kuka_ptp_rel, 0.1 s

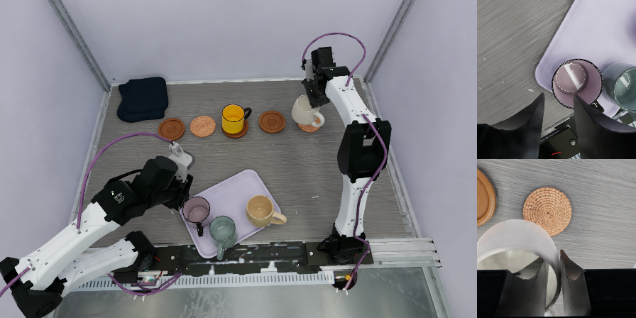R joints 5 120 109 -49 6 -10, 497 -282 143, 52 -5 -85, 19 -97 18, 12. L joints -47 45 48 -53 -9 -12, 154 168 174, 54 -36 -76, -53 -85 2, 34. Camera -174 -5 954, 49 1 -87, -3 -100 -2

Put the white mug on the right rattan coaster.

R: PTP_REL {A1 -1.01, A2 2.39, A3 1.78, A4 0.67, A5 0.41, A6 0.66}
R: GRIP(0.0)
L: PTP_REL {A1 0.84, A2 0.10, A3 -1.70, A4 2.18, A5 0.32, A6 0.49}
L: GRIP(34.5)
